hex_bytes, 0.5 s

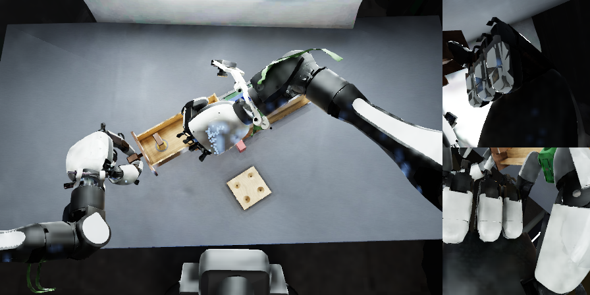R -46 719 282, -12 98 16, 78 0 63, 17, tips 38 93 68, 40 51 74, 25 72 4, 39 72 -9, 55 69 -26. L -203 773 213, 76 49 42, -49 2 87, 15, tips 31 -89 67, 31 -50 67, 17 -69 6, 32 -69 -7, 46 -70 -20. Camera 867, -2 96 29, 100 2 0

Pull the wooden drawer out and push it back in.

8BB70294B8068007F9FFF800800800800800800800800800800800800800800800800800800800800800FFF800800800800800800800800800800800800800800800
